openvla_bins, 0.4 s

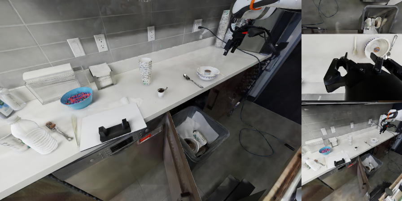R 557 -334 795, -2 68 73, -85 37 -37, 88. Camera 451, -5 -76 -65

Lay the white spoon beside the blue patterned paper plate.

done
